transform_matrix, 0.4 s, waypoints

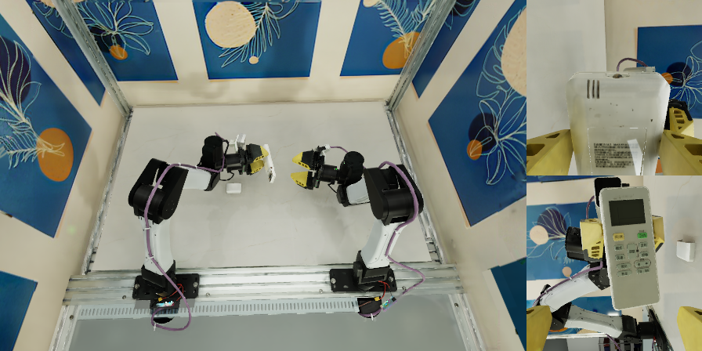R 334 -108 148, 23 97 -1, -5 0 -100, 83. L 388 -10 131, 20 -97 -14, -2 -15 99, 53. Camera -176 3 956, 51 -1 -86, -3 -100 -1
right matrix: 0.971 -0.054 0.233 0.334 -0.233 0.000 0.972 -0.108 -0.052 -0.999 -0.012 0.148; gripper: 0.083
left matrix: 0.979 -0.018 0.203 0.388 0.198 -0.148 -0.969 -0.010 0.047 0.989 -0.141 0.131; gripper: 0.053

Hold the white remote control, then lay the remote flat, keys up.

right matrix: 0.970 -0.028 0.240 0.344 -0.240 0.000 0.971 -0.074 -0.027 -1.000 -0.006 0.153; gripper: 0.084
left matrix: 0.982 0.022 0.188 0.385 0.189 -0.006 -0.982 -0.009 -0.020 1.000 -0.010 0.152; gripper: 0.013
